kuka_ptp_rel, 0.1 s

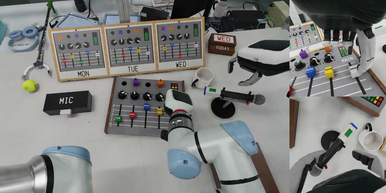R joints 47 -66 147 -271 -75 -113, 447 -388 283, 0 0 -100, 97 26 0, 50, tips 29 99 208, 31 162 208, 11 102 144, -14 105 142, -31 108 141. L joints -4 -174 -64 72 39 93, 395 -182 101, 0 0 -100, 98 -19 0, 65, tips -33 85 216, -36 163 216, -14 98 148, 10 103 143, 26 109 141. Camera 157 -4 779, 46 -5 -89, -12 -99 0

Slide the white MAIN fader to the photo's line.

R: GRIP(57.2)
L: PTP_REL {A1 0.50, A2 0.60, A3 -5.37, A4 4.93, A5 -0.48, A6 -0.19}
L: GRIP(71.2)
